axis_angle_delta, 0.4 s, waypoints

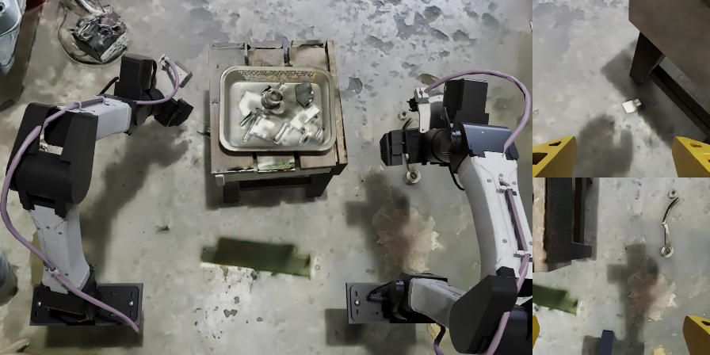R 293 -325 130, 32 4 -95, 12 -99 -1, 92. L 464 167 -41, 48 -37 -80, -63 -78 -2, 60. Camera 1 5 976, 26 -5 -96, 0 -100 5

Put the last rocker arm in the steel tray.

right rotation: -0.41 -0.86 0.31 0.1; gripper: 9.3
left position: 0.1 0.4 -8.2; rotation: -0.09 0.10 0.99 13.0; gripper: 6.6
